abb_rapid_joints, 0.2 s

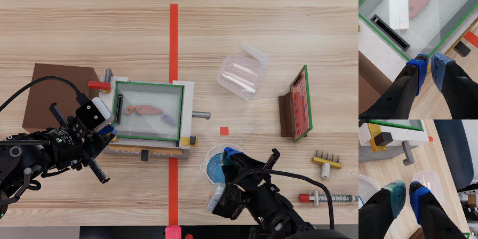R joints -21 61 -49 116 -26 -29 -14, 204 -100 169, 81 45 -38, 55 -35 76, 4. L joints 1 -58 27 115 -44 -18 36, 246 110 165, 41 -55 -73, -80 -60 0, 5. Camera 44 -13 896, 29 0 -96, -1 -100 0
T_ROB_R: MoveAbsJ [-21.2,61.3,-49.5,116.5,-26.3,-28.7,-14.3], vmax, fine, tool0;
T_ROB_R: g_MoveTo 4.4;
T_ROB_L: MoveAbsJ [1.1,-57.8,27.0,114.7,-44.5,-17.9,36.3], vmax, fine, tool0;
T_ROB_L: g_MoveTo 5.0;

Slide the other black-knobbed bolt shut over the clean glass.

T_ROB_R: MoveAbsJ [-23.8,66.7,-46.5,118.3,-16.3,-30.9,-10.5], vmax, fine, tool0;
T_ROB_R: g_MoveTo 4.0;
T_ROB_L: MoveAbsJ [-8.2,-49.8,32.7,117.5,-43.8,-14.4,51.3], vmax, fine, tool0;
T_ROB_L: g_MoveTo 4.8;
